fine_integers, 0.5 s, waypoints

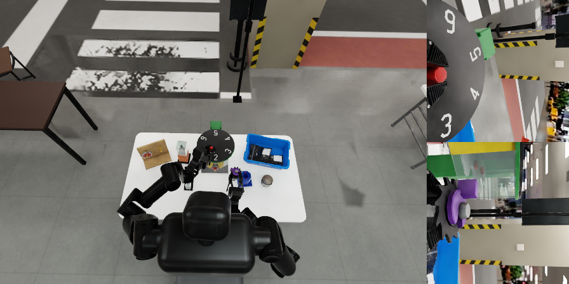R 418 -155 208, 100 -6 -1, -6 -100 -1, 32. L 510 -5 347, 81 -46 -35, -49 -87 1, 18. Camera -106 -16 1473, 51 0 -86, 2 -100 1
41838,-15512,20773,22102,-789,21799,3185,50950,-545,34734,22820,-5899,15850,1817

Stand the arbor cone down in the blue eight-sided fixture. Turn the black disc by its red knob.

45039,-21813,20652,19400,-5115,19399,1806,50952,-541,34734,22803,-5893,15857,1331
